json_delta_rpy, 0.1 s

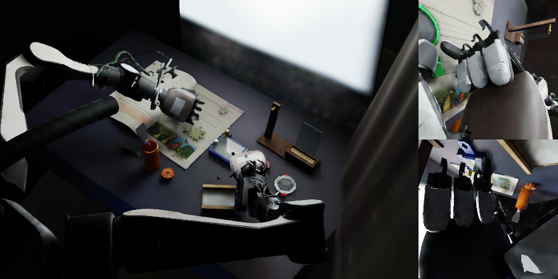R 383 -158 53, -20 31 -93, -84 -54 0, 94, tips 16 130 75, 18 8 85, 9 71 10, 26 66 -2, 39 65 -17. L 549 167 29, 19 10 -98, 20 -98 -6, 7, tips 37 -80 73, 36 -43 77, 25 -66 19, 40 -65 2, 52 -63 -12. Camera -208 -462 1119, 51 36 -79, 58 -82 0

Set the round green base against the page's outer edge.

{"left": {"position": {"x": -3.1, "y": 0.5, "z": 0.6}, "rotation": {"roll": 0.0, "pitch": -0.2, "yaw": 0.3}, "grip": 0.35, "thumb": {"thumb_x": 0.0, "thumb_y": -3.2, "thumb_z": 1.1}, "index": {"index_x": -0.1, "index_y": 2.8, "index_z": 1.0}}}
